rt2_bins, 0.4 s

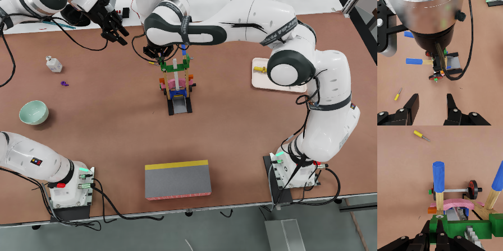R 419 61 287, 1 -1 -100, 6 -100 1, 11. L 431 188 419, -5 -47 -88, -99 12 -1, 44. Camera -264 -18 1050, 42 -2 -91, -8 -100 -1

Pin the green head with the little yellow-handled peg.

0 128 128 128 128 128 128 254 184 127 83 137 126 113 129
